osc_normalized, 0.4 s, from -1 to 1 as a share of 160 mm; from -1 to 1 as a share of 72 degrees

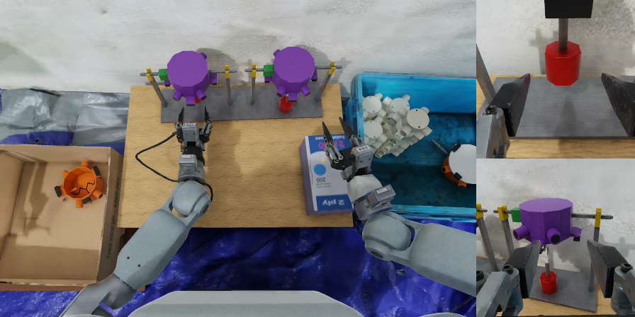R 465 -227 400, 95 28 -13, 28 -96 -1, 45. L 574 147 258, 98 4 -22, 3 -100 0, 65. Camera 143 1 1184, 28 1 -96, 0 -100 -2

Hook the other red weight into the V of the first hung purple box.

[0.000, 0.000, 0.000, 0.000, 0.000, 0.000, 0.11, -0.105, -0.462, -0.080, -0.002, -0.003, -0.205, -0.28]
